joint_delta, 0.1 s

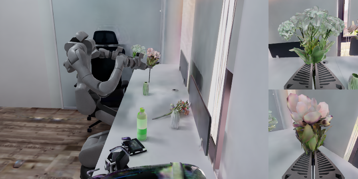R joints -48 -23 -45 -130 68 -56 -32, 512 225 289, 58 75 -32, 79 -61 0, 6. L joints 135 -3 -67 -157 -39 36 -25, 353 508 289, 96 17 -21, 15 -98 -13, 5. Camera 590 -1761 809, -10 93 -34, 99 11 0

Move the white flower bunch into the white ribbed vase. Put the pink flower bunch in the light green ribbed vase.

R538544448549465520548494 L506503503502495494507495
